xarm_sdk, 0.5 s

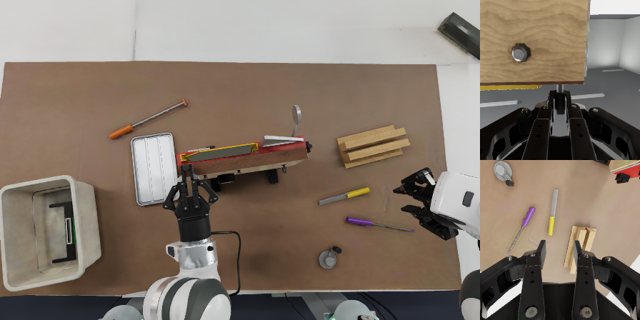R 438 -356 334, 8 3 -100, 91 40 9, 39. L 509 127 275, 99 14 2, -14 99 2, 16. Camera 451 16 885, 13 -3 -99, -1 -100 3
right.set_servo_cartesian([437.7, -356.5, 333.9, 175.0, 0.0, 113.4])
right.set_gripper_position(378)
left.set_servo_cartesian([508.8, 127.4, 275.1, 52.9, 88.5, 61.0])
left.set_gripper_position(152)

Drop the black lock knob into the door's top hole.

right.set_servo_cartesian([437.8, -356.6, 334.0, 175.1, 0.1, 113.3])
right.set_gripper_position(382)
left.set_servo_cartesian([509.2, 127.8, 261.1, 55.8, 88.5, 64.1])
left.set_gripper_position(4)
